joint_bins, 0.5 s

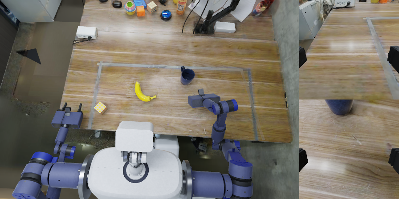R joints -48 77 90 -139 20 126 6, 451 -306 148, 49 7 -87, 17 -99 1, 82. L joints 96 91 -77 -132 23 37 -15, 367 433 103, 93 1 -37, 0 -100 -1, 82. Camera 71 -49 1247, 30 2 -95, 6 -100 0

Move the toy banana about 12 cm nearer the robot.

164 167 58 181 105 126 135 255 128 128 128 128 128 128 128 255
